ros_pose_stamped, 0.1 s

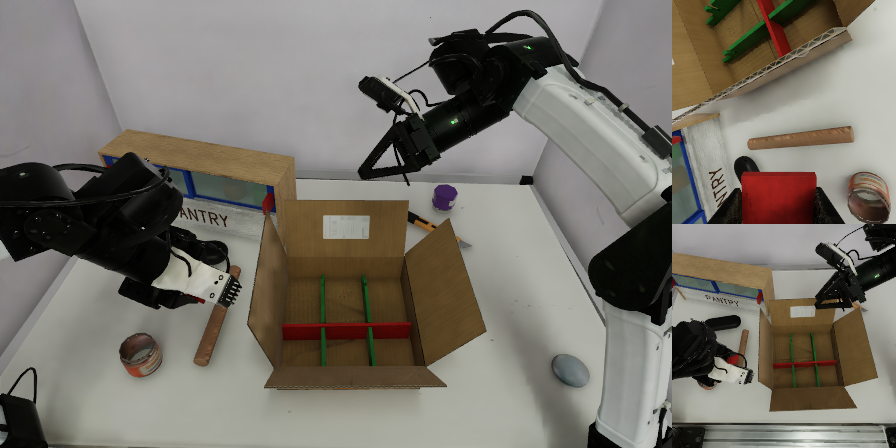R 299 -61 347, -17 84 -51, -83 16 54, 50. L 195 180 212, 35 -34 -87, -82 33 -46, 43. Camera -183 -18 678, 74 0 -67, 2 -100 2
right_pose: {position: {x: 0.2988, y: -0.0606, z: 0.3468}, orientation: {x: -0.451, y: 0.742, z: 0.467, w: 0.169}}
right_gripper: {position: 0.0499}
left_pose: {position: {x: 0.1952, y: 0.1800, z: 0.2121}, orientation: {x: -0.522, y: 0.815, z: -0.246, w: 0.056}}
left_gripper: {position: 0.0431}

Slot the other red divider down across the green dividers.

right_pose: {position: {x: 0.2961, y: -0.0338, z: 0.3408}, orientation: {x: -0.444, y: 0.752, z: 0.463, w: 0.151}}
right_gripper: {position: 0.0496}
left_pose: {position: {x: 0.2169, y: 0.1490, z: 0.2595}, orientation: {x: -0.475, y: 0.815, z: -0.309, w: 0.120}}
left_gripper: {position: 0.0326}
